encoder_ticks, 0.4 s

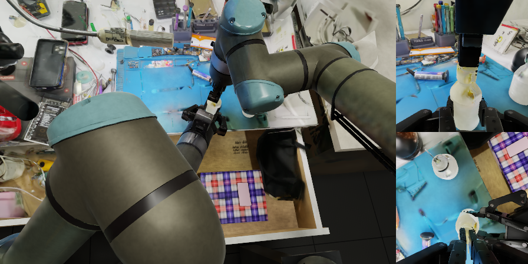R joints 98 -75 107 -126 -90 -52, 528 -84 109, 4 2 -100, -88 48 -2, 7. L joints 30 -44 130 -234 -63 165, 516 -77 36, 77 -43 -47, -48 -88 0, 35. Camera 193 42 776, 32 -9 -94, -9 -99 6
3169,1198,3267,620,1027,1457,7,2394,1549,3527,-617,1331,3922,35

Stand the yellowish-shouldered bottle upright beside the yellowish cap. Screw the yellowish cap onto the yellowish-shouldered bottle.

3169,1203,3267,623,1027,1691,0,2394,1549,3527,-619,1331,3923,0
